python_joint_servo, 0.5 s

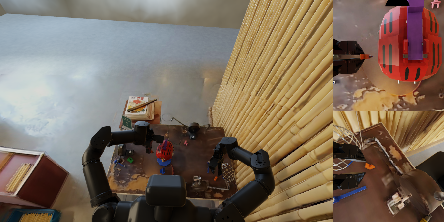R joints -108 -58 141 -88 -3 -30 73, 352 -381 64, -30 -15 -94, 52 80 -30, 29. L joints 69 149 57 -97 39 43 -56, 470 134 132, -1 1 -100, -98 21 1, 9. Camera -99 -3 1261, 66 1 -75, 5 -100 2
right.servo_j([-1.888, -1.012, 2.468, -1.530, -0.051, -0.521, 1.266])
right.gripper.move(0.029)
left.servo_j([1.206, 2.609, 0.990, -1.701, 0.677, 0.758, -0.976])
left.gripper.move(0.009)

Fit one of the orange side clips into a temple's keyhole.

right.gripper.move(0.030)
left.servo_j([1.218, 2.639, 1.008, -1.700, 0.696, 0.788, -0.963])
left.gripper.move(0.000)
